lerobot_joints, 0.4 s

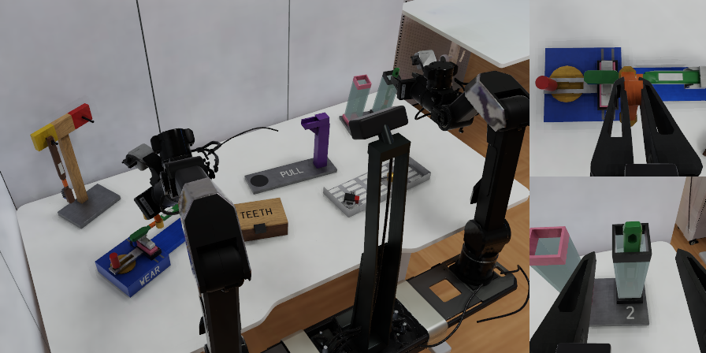R joints -12 96 -41 -49 -1 1, 433 -422 196, 96 -23 -13, -24 -97 -1, 59. L joints -9 81 -65 29 21 -23, 321 337 178, 67 25 -70, 36 -93 1, 12. Camera -504 504 922, 68 -36 -65, -48 -88 -1
{"right_j1.pos": -12.0, "right_j2.pos": 95.9, "right_j3.pos": -40.7, "right_j4.pos": -49.4, "right_j5.pos": -0.8, "right_j6.pos": 1.2, "right_grip.pos": 61, "left_j1.pos": -8.8, "left_j2.pos": 80.8, "left_j3.pos": -65.4, "left_j4.pos": 29.5, "left_j5.pos": 20.6, "left_j6.pos": -22.9, "left_grip.pos": 12}

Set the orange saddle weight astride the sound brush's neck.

{"right_j1.pos": -12.0, "right_j2.pos": 95.9, "right_j3.pos": -40.7, "right_j4.pos": -49.4, "right_j5.pos": -0.8, "right_j6.pos": 1.2, "right_grip.pos": 62, "left_j1.pos": -8.7, "left_j2.pos": 84.3, "left_j3.pos": -65.6, "left_j4.pos": 27.1, "left_j5.pos": 20.4, "left_j6.pos": -22.8, "left_grip.pos": 0}
